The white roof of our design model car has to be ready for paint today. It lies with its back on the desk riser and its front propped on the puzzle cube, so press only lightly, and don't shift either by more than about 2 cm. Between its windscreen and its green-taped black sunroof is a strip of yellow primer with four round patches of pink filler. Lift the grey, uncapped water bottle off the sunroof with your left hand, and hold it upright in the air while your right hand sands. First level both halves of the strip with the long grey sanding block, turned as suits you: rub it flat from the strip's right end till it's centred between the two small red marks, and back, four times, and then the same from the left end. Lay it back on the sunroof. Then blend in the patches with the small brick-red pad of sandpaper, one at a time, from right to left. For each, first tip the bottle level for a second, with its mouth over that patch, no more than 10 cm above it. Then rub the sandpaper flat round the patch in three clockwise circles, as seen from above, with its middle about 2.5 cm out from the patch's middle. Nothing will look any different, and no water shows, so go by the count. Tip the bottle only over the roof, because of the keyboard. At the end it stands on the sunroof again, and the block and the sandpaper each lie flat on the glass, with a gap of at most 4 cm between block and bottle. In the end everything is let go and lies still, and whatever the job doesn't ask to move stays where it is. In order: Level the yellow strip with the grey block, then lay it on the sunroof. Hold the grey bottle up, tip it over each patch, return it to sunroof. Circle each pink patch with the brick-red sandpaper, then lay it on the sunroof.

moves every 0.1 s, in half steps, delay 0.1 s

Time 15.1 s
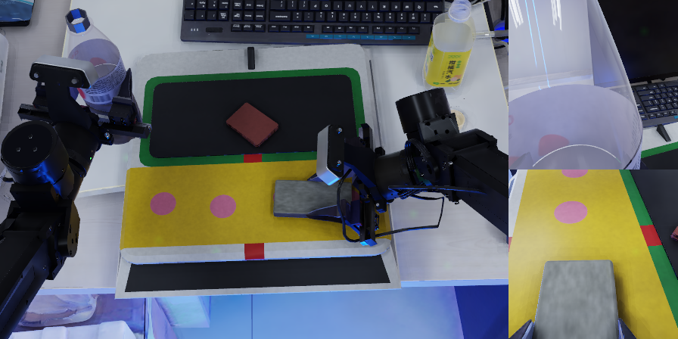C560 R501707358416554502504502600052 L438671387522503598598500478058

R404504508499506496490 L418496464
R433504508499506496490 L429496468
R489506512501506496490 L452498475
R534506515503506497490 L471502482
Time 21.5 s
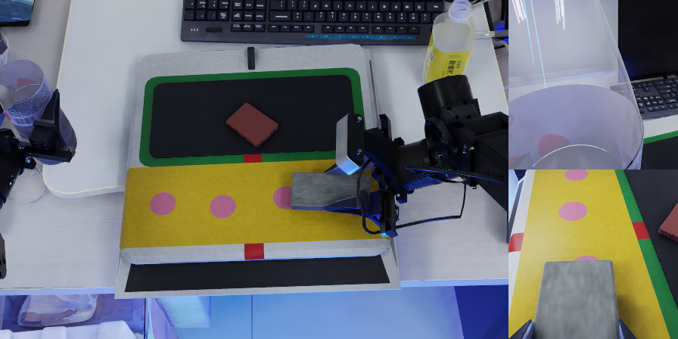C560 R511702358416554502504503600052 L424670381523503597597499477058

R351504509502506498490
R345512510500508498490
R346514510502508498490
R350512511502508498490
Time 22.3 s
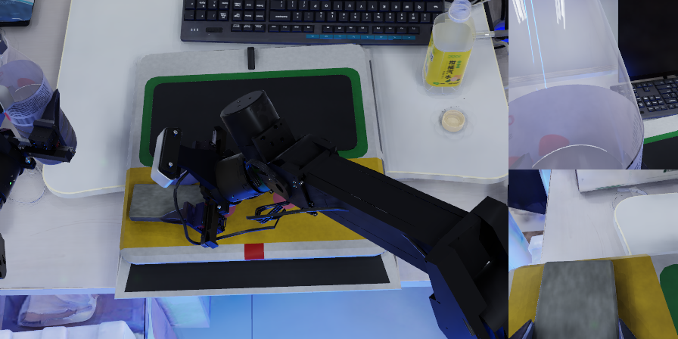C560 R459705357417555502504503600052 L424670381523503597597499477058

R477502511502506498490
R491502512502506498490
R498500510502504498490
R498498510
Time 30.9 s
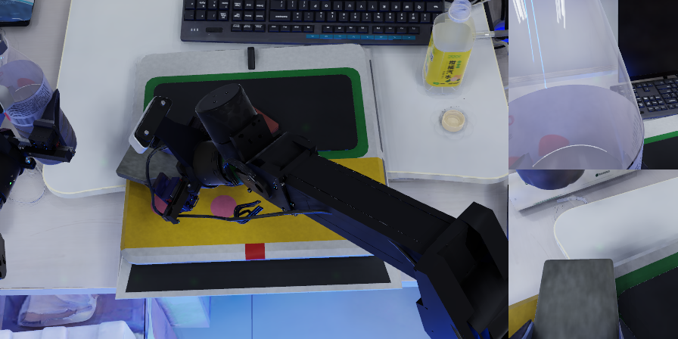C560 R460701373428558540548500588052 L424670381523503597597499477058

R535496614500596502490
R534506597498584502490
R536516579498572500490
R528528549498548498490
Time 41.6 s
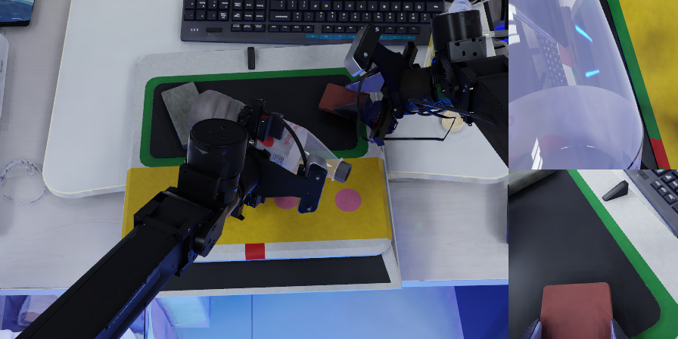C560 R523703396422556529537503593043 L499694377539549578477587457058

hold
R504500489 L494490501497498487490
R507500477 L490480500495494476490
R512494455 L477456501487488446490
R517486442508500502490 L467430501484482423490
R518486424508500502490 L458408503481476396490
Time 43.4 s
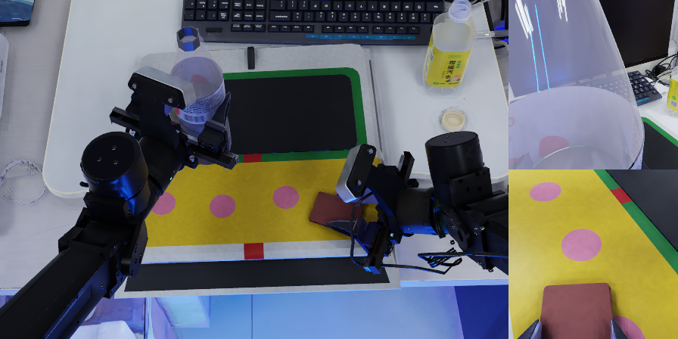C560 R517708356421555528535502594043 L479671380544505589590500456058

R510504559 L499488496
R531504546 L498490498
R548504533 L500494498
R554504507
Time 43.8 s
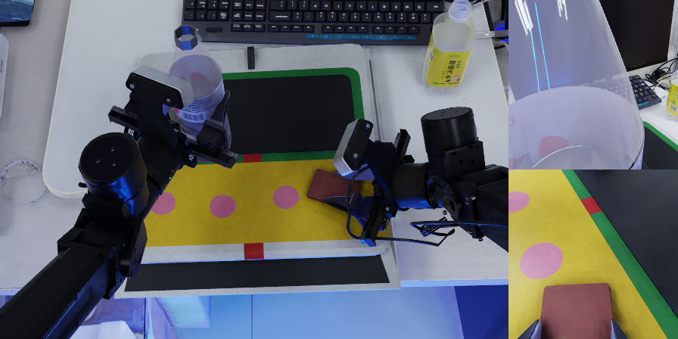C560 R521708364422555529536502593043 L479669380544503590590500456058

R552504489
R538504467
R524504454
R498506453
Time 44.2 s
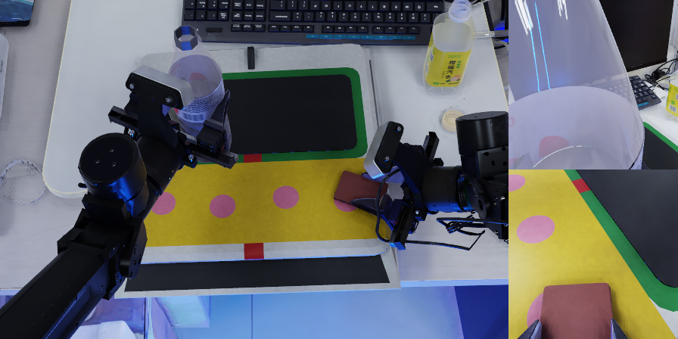C560 R528708359422555530537502593043 L479669379545503589589500455058

R479506457
R460504475
R453504492
R457502517
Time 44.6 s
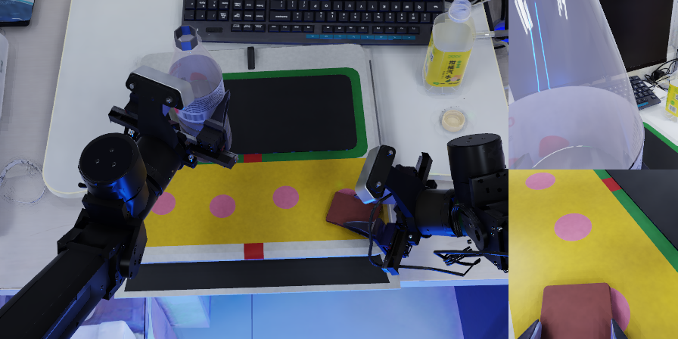C560 R521708354421555529535501594043 L479669379545503589589500455058

R465502540
R486502554
R506502559
R529504547
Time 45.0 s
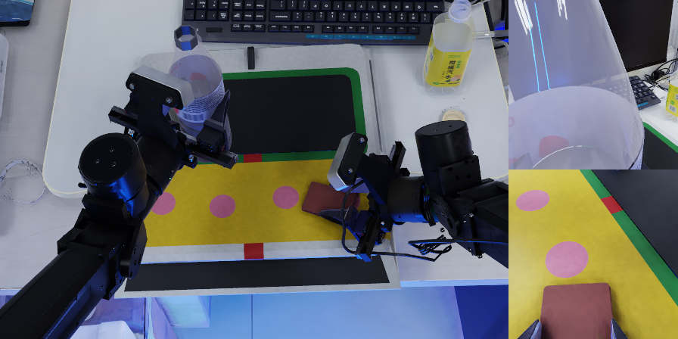C560 R517708361421555528535502594043 L479669379545503589589500455058

R545504536
R553504511
R555504491
R541504470
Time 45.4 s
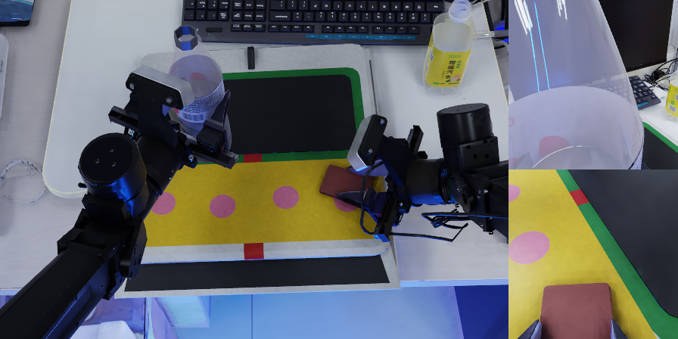C560 R525708364421554529536502593043 L479669379545503589589500455058

R526504454
R500506451
R481508455
R463506474
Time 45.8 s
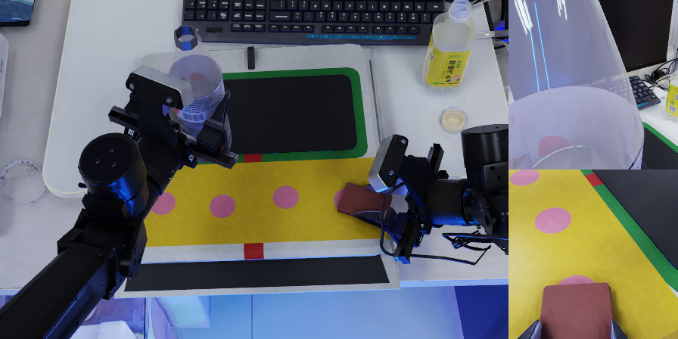C560 R527708355422554530536501593043 L479669379545503589589500455058

R453506490
R456502515
R464500535
R485502550
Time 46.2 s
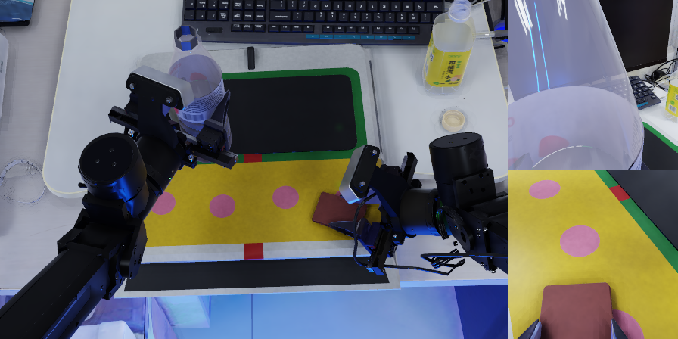C560 R517708357421555528535502594043 L479669379545503589589500455058

R502504558
R524502548
R543504538
R552504515
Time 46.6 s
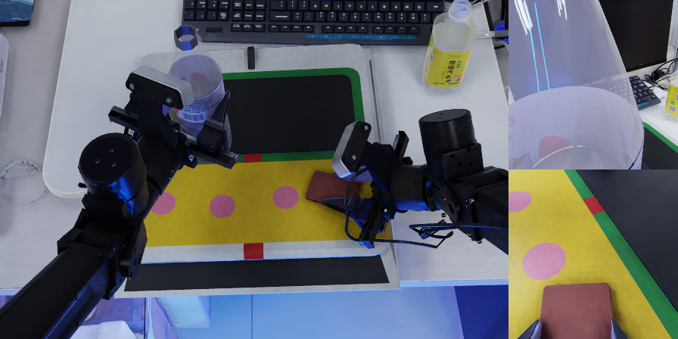C560 R521708364421555529536502593043 L479669379545503589589500455058

R554504495
R543504472
R532504458
R504506452
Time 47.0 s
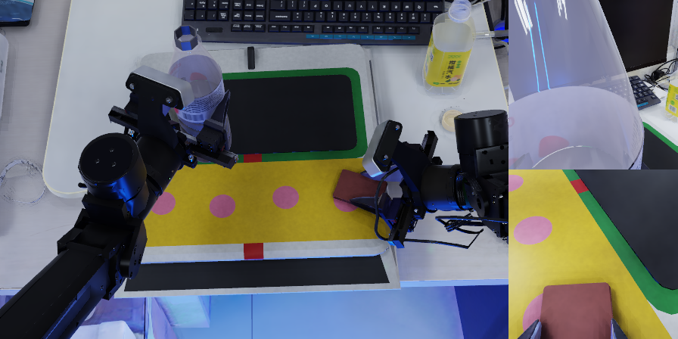C560 R528708360422555530537502593043 L479669379545503589589500455058

R484506452
R464504470
R454504486
R454500513
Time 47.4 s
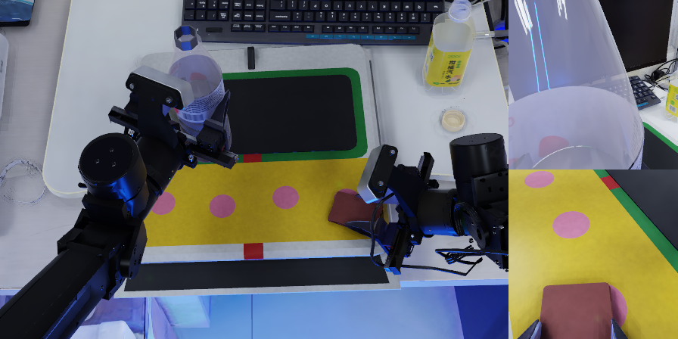C560 R521708353421555529535501594043 L479669379545503589589500455058

R461498530
R478484534 L500500500500502508490
R491468525 L500500500503504517490
R502470509 L500506500511510545490
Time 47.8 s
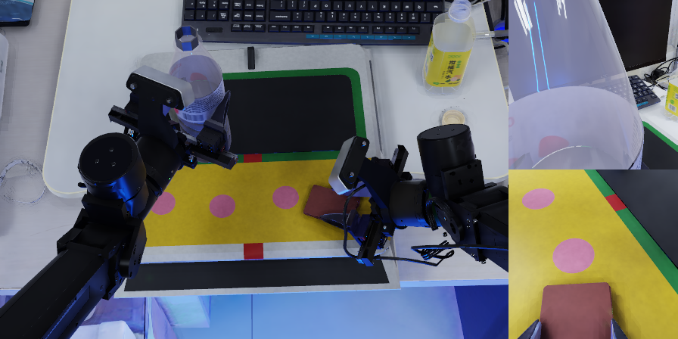C560 R517706357422555529536502593043 L479670379546504589589503454058

R507480495 L500510502516516569490
R509490486 L500528500522522597490
R510496482 L502546498526528616490
R511500486 L502572498528530629490
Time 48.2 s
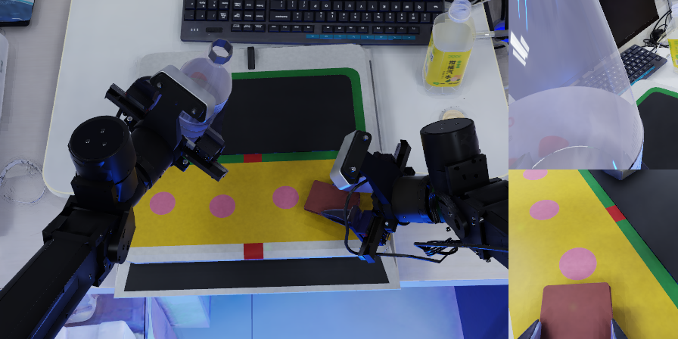C560 R518703354422555529536502593043 L478673379551519584567552447058

R508498491 L502588498527532631490
R507498497 L502602500523530622490
R503498503 L500602500519526610490
R503500505 L498576502515518581490
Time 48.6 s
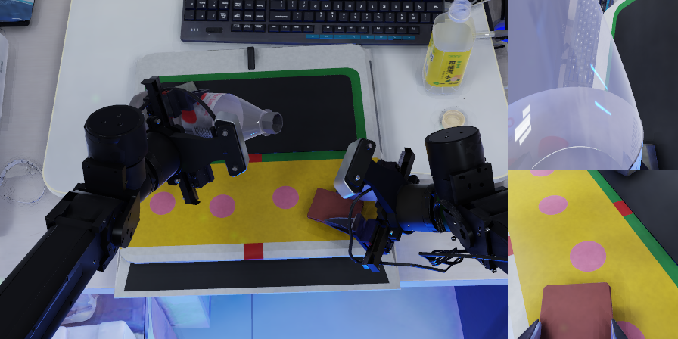C560 R518703353422555529536502593043 L479687378545542579502588452058

R503500505 L498550502510514557490
R505498505 L498526502506508530490
R505498507 L498516502501502515490
R501498504 L500514502499500506490
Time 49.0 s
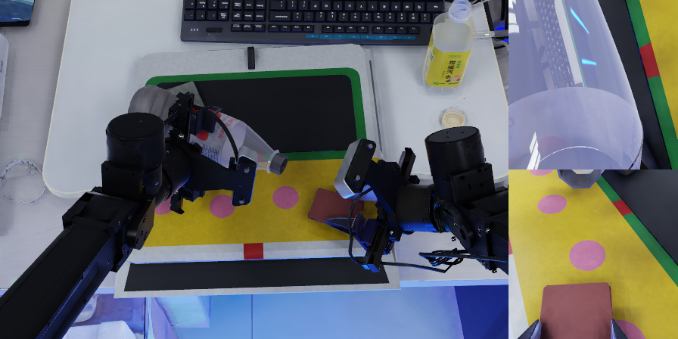C560 R518703353422556529536502593043 L479692378540547579479588458058

L500514502
L500514502
L502514500
L500510500
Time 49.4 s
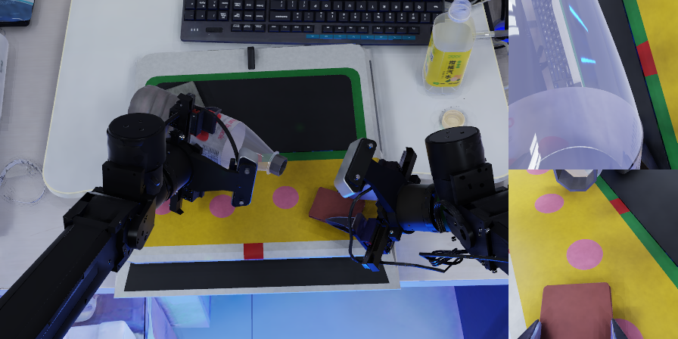C560 R519703353423556530537502593043 L479693379540547579478588458058

L500504500
hold
hold
hold
hold
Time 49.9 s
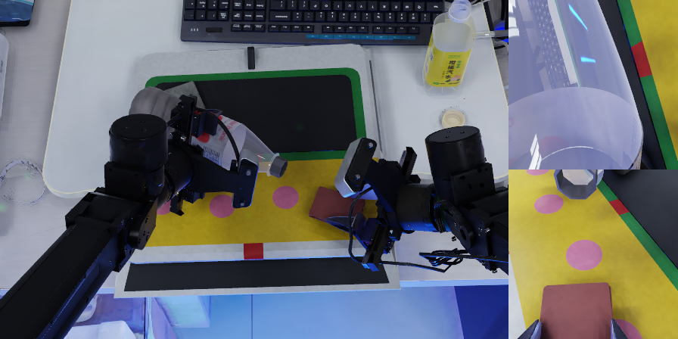C560 R519703353423556530537501593043 L479693379539548578478588457058

hold
L494490499496498489490
L488480499493494476490
R498500502 L476456497487488446490
R495500505 L466432495484482423490
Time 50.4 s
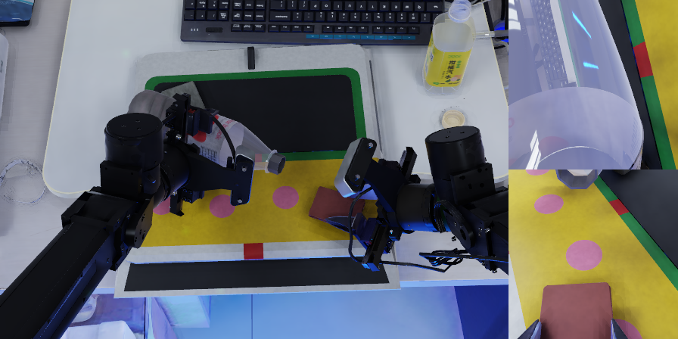C560 R519703353423556530537501593043 L475691379543545578498587451058

R488500508 L459408493481476398490
R481500510 L457402493478474383490
R475508511 L455414490474474374490
R471514510 L455426490474476374490
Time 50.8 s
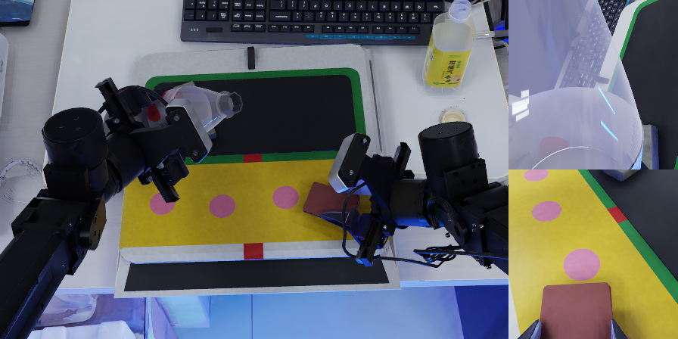C560 R516702355423555531537501593043 L467677379550526583555564446058

R464522507 L459444491476478384490
R460526506 L463456492480482395490
R455526501 L473468492486490423490
R454522494 L483476492493496447490
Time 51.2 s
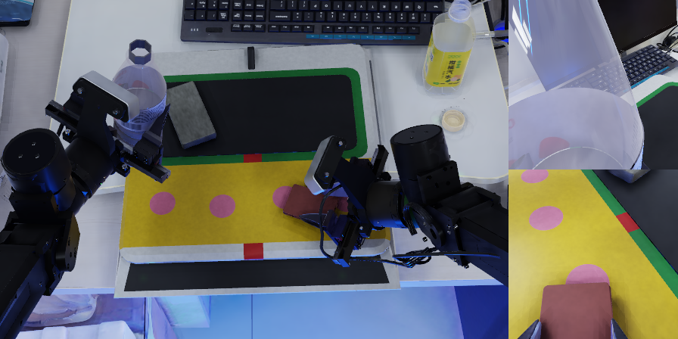C560 R507707355423556530537501593043 L458671378547507588588507453058

R449512497 L493482492498502473490
R448508503 L499486494501506488490
R457504521 L501488494501506494490
R464504535 L501490496503504497490
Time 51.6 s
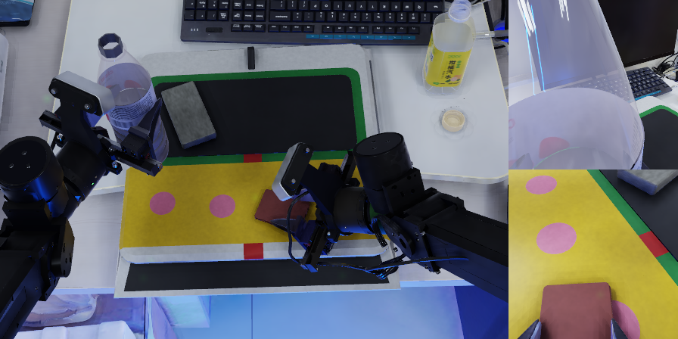C560 R497708357422555530536500593043 L458670378549505587587499451058

R488504547 L501490496
R508506549 L501488496
R531508537 L500492498
R542506523 L500494498
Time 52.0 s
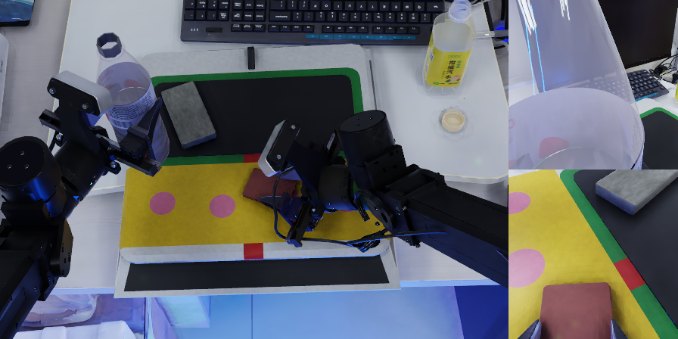C560 R498708365423555532538500592043 L458670378549503587587499451058

R546506498 L500496498
R545506479
R532504458
R518504447
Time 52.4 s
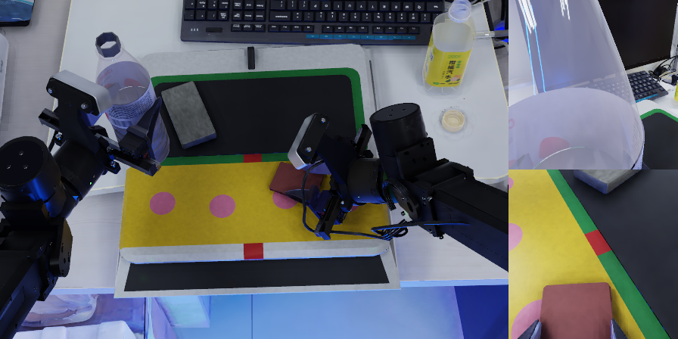C560 R507708364423556532539501592043 L458669378549503587587499451058

R491504445
R472504451
R457504470
R452506488
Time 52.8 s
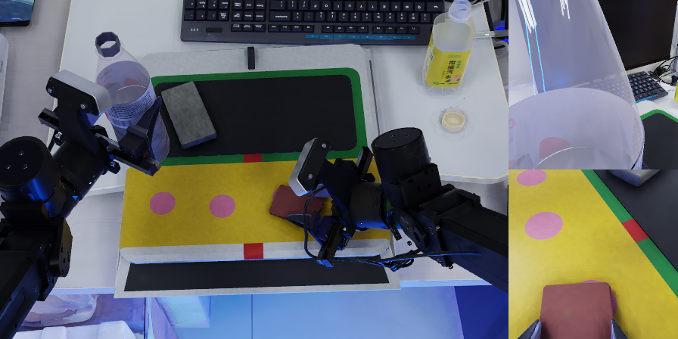C560 R502708355423556530537501593043 L458669378549503587587499451058

R455506517
R462506535
R486506546
R504506550
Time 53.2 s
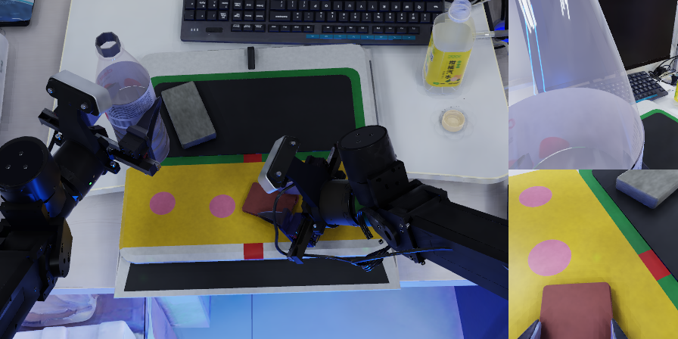C560 R495708360422555530537500593043 L458669378549503587587499451058

R528506539
R542506525
R547506500
R547504483
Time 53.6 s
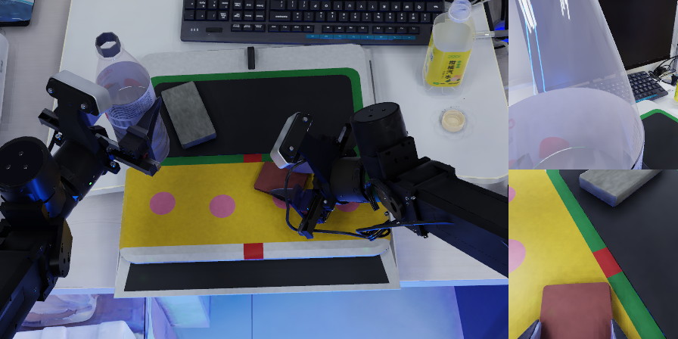C560 R503708367423556532538501592043 L458669378549503587587499451058

R533504460
R522504447
R497504446
R476504450
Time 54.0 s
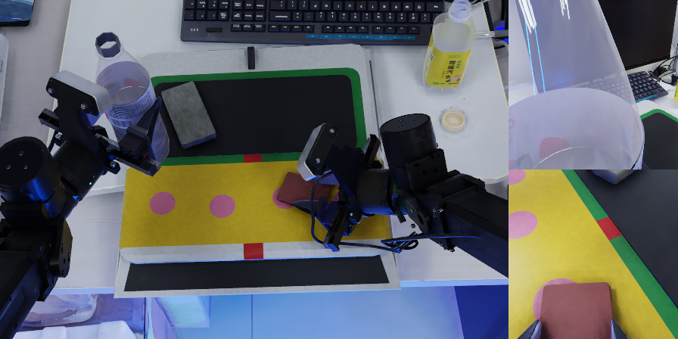C560 R508708359423556531538501593043 L458669378549503587587499451058

R458504468
R452504486
R454506513
R460506532
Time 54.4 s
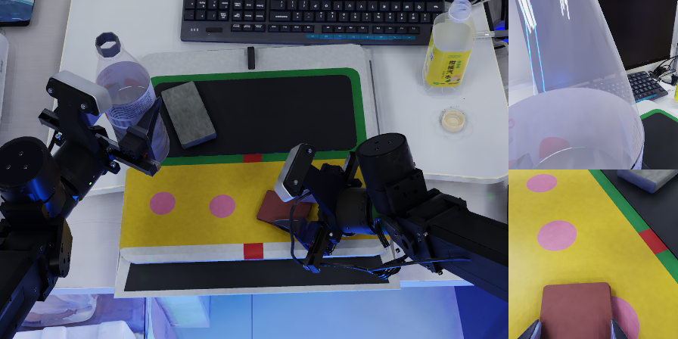C560 R499708355422556530536501593043 L458669378549503587587499451058

R482504545
R500506549
R524508540
R539508529
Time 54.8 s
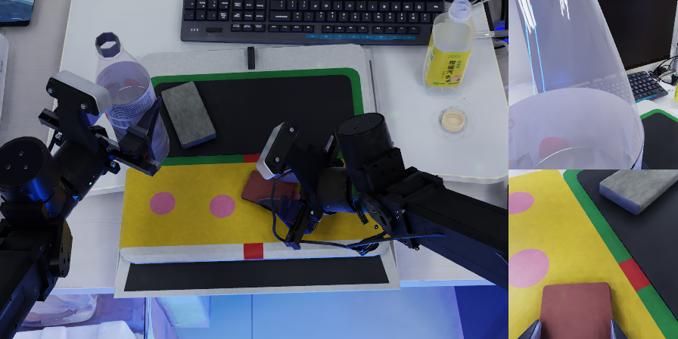C560 R497708365423555531538500592043 L458669378549503587587499451058

R546506504
R548506486
R537504463
R525504450
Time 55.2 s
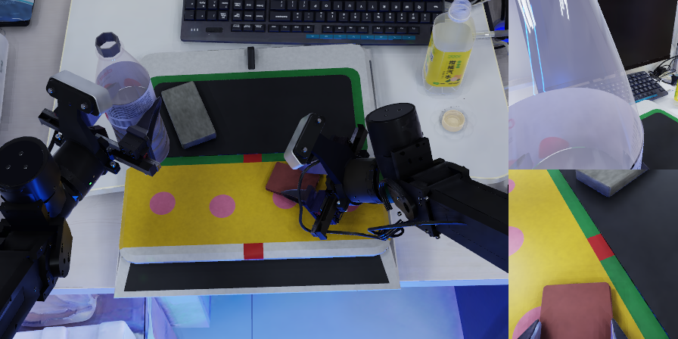C560 R507708363423556531538501592043 L458669378549503587587499451058

R501504447
R481504447
R460504465
R453506482
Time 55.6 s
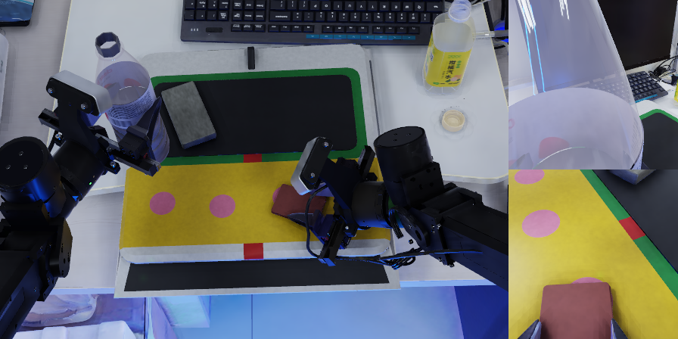C560 R504708355423556530537501593043 L458669378549503587587499451058

R453504510
R457500530
R476486526 L500500500502502509490
R493474515 L500502500504504517490
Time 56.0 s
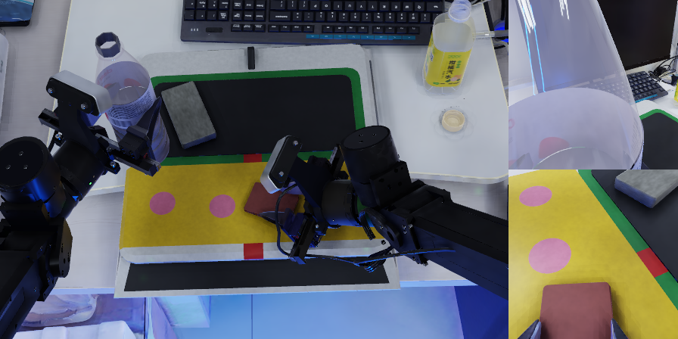C560 R496707359423555531537500593043 L458669378549503587587500451058

R500478498 L500506500513512544490
R505484487 L500508502520518568490
R507494479 L500528500528524596490
R508504473 L502550498533528613490
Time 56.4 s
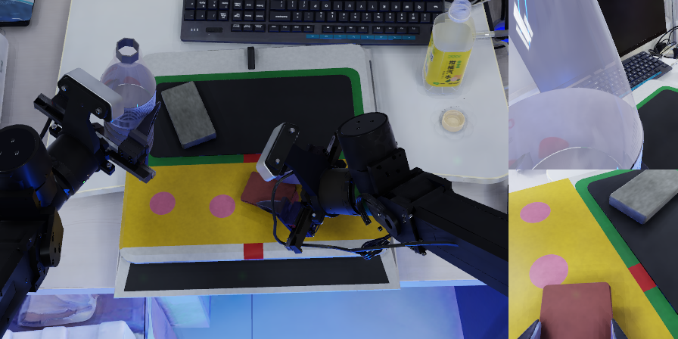C560 R496702358423555531537500593043 L458670378555512583575536445058

R507506477 L504578499533532624490
R506502483 L504594501533534630490
R502500490 L502600500530530619490
R501502496 L502596498528528608490
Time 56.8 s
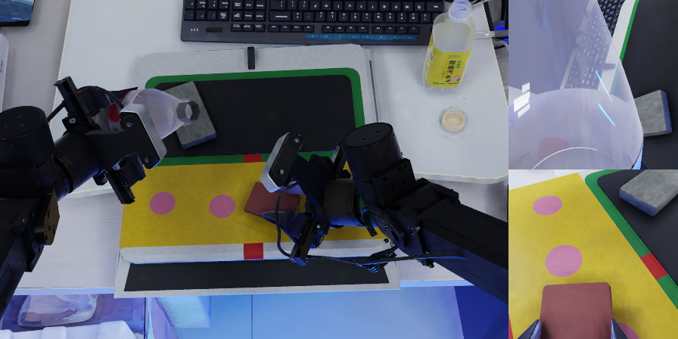C560 R498703355423556530537501593043 L458683377552537577516584449058

L500570500520522578490
L498550500515516554490
L498532500506508528490
L500522500499504512490
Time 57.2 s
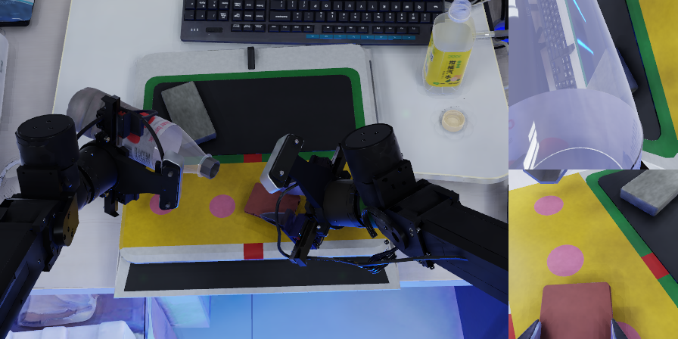C560 R497703355423556530537501593043 L458692377544547577478589459058

L502514500
L504512499
L502512498
L502512500
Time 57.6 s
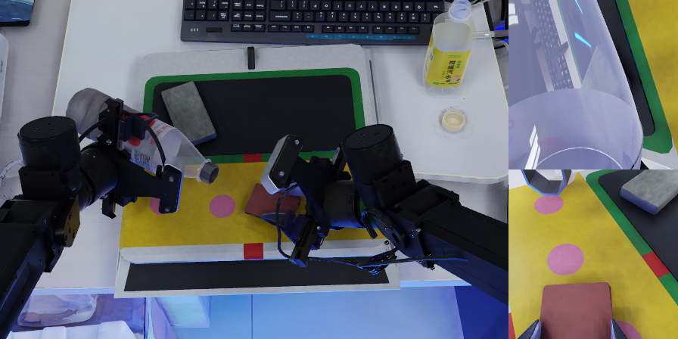C560 R498703355423556530537501593043 L458692377543547577477588459058

L502508500
L502504498
hold
hold
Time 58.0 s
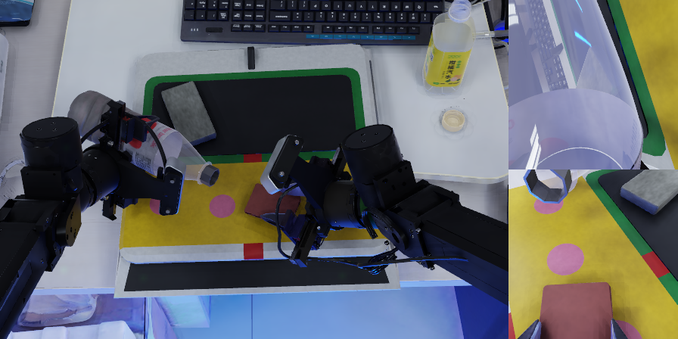C560 R498703355423556530537501593043 L458694377544548576476588458058

hold
L498488500498498489490
L496478501495496476490
R496500499 L487454503487488448490
R494500501 L476434505479480426490
R486500499 L470416508472474400490
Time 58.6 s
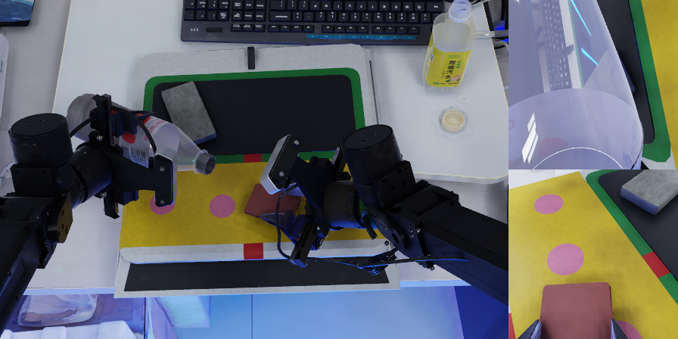C560 R497703354423556530537501593043 L456689377550543575502586449058

R481500502 L468404507469472385490
R471506502 L470408506469472379490
R467512501 L470418506467472376490
R462520498 L472444504467476387490
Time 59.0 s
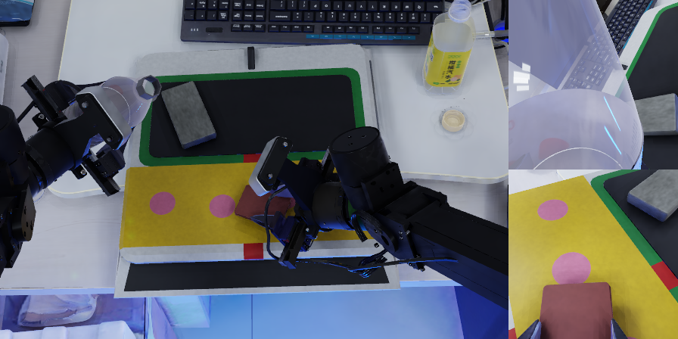C560 R493704354423556530537501593043 L449674380556519581565550443058

R458524497 L472462504471480398490
R453522492 L479476502479488426490
R449518489 L483484503485494448490
R447510497 L489494504491500474490
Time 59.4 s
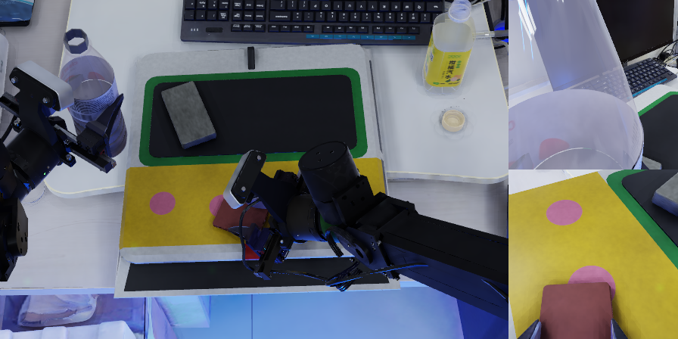C560 R484708352423556530537500593043 L446668381554503584584504446058

R446508503 L493502503494504489490
R455508521 L496504501499506496490
R464508535 L496500501
R490508545 L495498503
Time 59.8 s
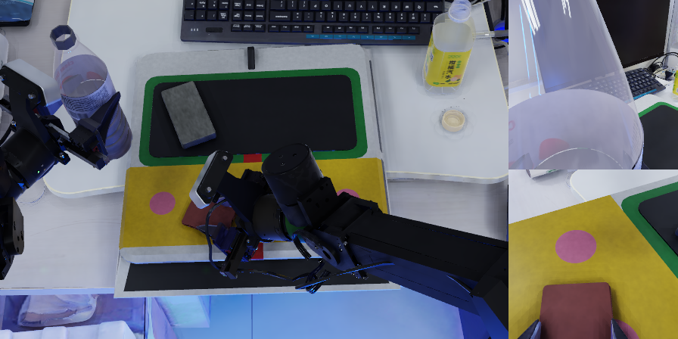C560 R474708355422555530536500593043 L445669380558503581581499442058

R510506549 L495496503
R532506542 L495496503
R545506528 L495498503
R549506500 L495500503
